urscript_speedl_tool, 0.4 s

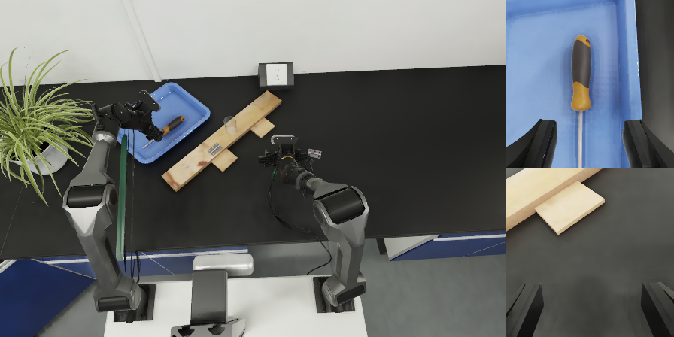R 90 912 550, -14 62 77, 99 7 13, 60. L -337 839 614, 21 85 49, 70 22 -68, 46. Camera 968, 0 88 47, 100 0 0

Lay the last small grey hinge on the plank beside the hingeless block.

speedl(in_tool([-0.025, 0.098, -0.041, -0.25, 0.12, 0.13]), a=5) # right
rq_move(95) # right
speedl(in_tool([0.000, 0.000, 0.000, 0.00, 0.00, 0.00]), a=5) # left
rq_move(133) # left
